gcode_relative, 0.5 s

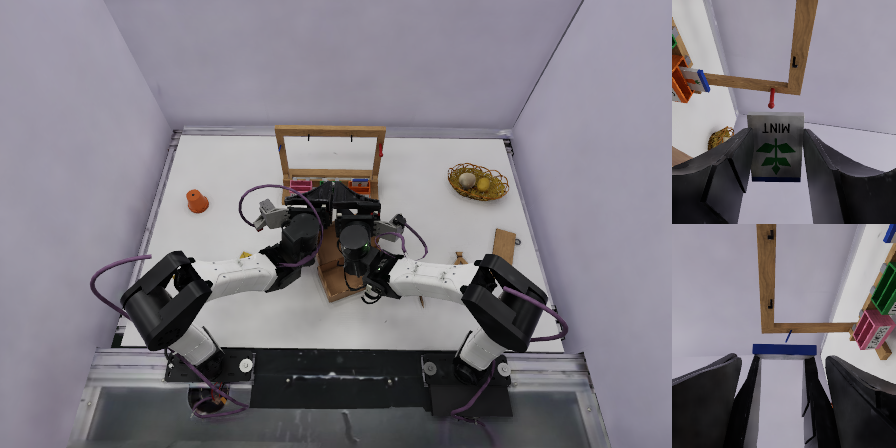R 350 -5 227, 100 -1 -10, -10 -5 -99, 68. L 368 33 223, 99 -7 -10, 11 5 99, 43. Camera -149 10 974, 50 0 -87, 1 -100 1

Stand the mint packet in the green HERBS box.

T1 G91 G1 X1.4 Y-0.8 Z-0.9 A0.0 B0.0 C0.0 S68.8
T2 G91 G1 X0.2 Y0.7 Z0.1 A0.0 B0.0 C0.4 S31.6
